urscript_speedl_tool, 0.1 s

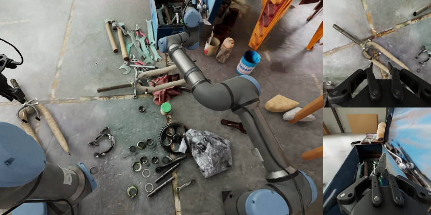R 173 703 1071, 2 42 91, 100 1 -2, 27. L -586 700 401, 0 100 -1, 97 -1 -23, 48. Camera 880, 3 88 47, 100 -4 0

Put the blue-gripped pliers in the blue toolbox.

speedl(in_tool([0.002, 0.002, -0.004, 0.00, 0.00, 0.00]), a=5) # right
rq_move(255) # right
speedl(in_tool([0.000, 0.000, 0.000, 0.00, 0.00, 0.00]), a=5) # left
rq_move(115) # left
